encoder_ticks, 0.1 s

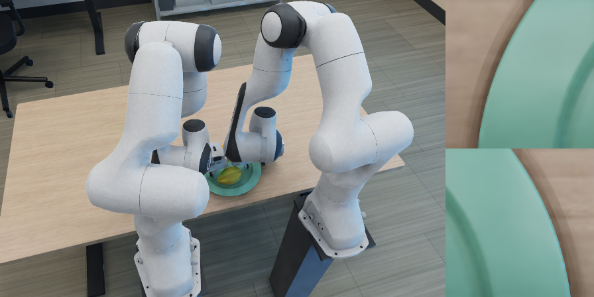R joints 5 51 20 -150 36 203 29, 304 -129 16, 1 3 -100, 1 -100 -3, 58. L joints -22 48 -5 -149 -5 198 24, 305 82 16, 0 -4 -100, 0 -100 4, 61. Camera -409 204 1072, 60 -17 -78, -27 -96 1
2109,2625,2274,347,2458,4363,2376,58,1792,2589,1989,348,1991,4298,2316,61

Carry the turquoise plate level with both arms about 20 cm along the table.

2068,2634,2288,349,2420,4360,2383,52,1810,2600,1980,351,2007,4316,2321,55
